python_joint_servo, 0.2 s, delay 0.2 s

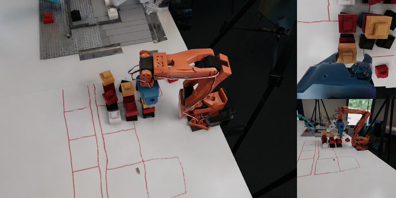R joints 11 -29 31 91 -78, 126 -38 77, -4 -2 -100, -4 -100 2, 44. Camera 214 303 658, -13 -50 -85, -97 25 0
arm.servo_j([0.198, -0.501, 0.540, 1.596, -1.364])
arm.gripper.move(0.044)

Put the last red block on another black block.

arm.servo_j([0.262, -0.768, 0.412, 1.758, -1.266])
